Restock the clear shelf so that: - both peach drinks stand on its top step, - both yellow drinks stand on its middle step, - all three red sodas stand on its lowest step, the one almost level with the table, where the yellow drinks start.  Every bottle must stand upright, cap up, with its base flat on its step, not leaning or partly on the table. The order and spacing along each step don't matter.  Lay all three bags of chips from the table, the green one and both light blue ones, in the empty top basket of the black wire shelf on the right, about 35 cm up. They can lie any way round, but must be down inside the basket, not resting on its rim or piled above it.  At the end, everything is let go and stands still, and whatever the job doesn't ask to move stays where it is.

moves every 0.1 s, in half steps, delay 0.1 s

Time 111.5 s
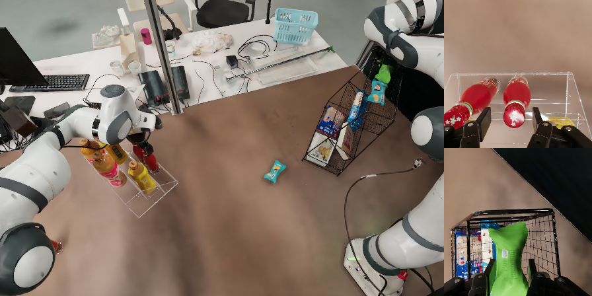C559 R669664448538593501580468449043e638609327 L419719380500600501573501431056e392627264

R451456535502498499500 L532400443
R438482546504498500500 L541412432494498496500
R430494554504498500500 L542420423494498496500
R421500557507500502500 L542426418494498496500
R438504544 L530446431492500496500
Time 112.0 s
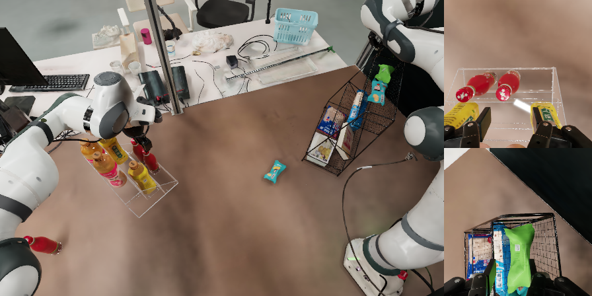C559 R660653452538592506580470448043e635611330 L423700373498600503573503431056e393618256

R441508526 L526450426492500495500
R446510509501502504500 L528450419493500494500
R442510498500502506500 L531444412493498494500
R452508496500502506500 L524454425493498494500
R446516475499502509506 L508456418494498496500
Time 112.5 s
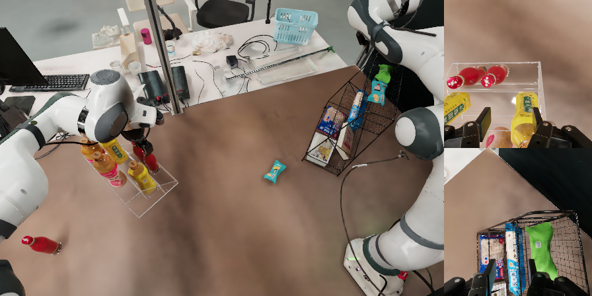C559 R650653455538592509580472447043e632613332 L428691364498600502573503431056e395611247

R438522455497502510506 L495460412493500494500
R428528437496502512506 L487462402493500494500
R439522446498500511500 L489468419493500494500
R437522440498500511505 L477468419496502495500
R438524436499500513500 L468468420495504493500
